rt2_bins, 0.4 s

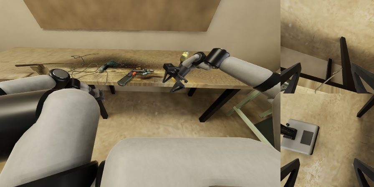R 455 -101 190, -14 53 -84, 97 24 0, 89. L 432 336 72, 22 -4 -98, -30 95 -11, 84. Base. Camera 62 61 535, 69 -1 -72, 0 -100 1

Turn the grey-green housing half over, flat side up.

0 128 128 128 128 128 128 3 125 140 136 139 125 74 18 128 128 128
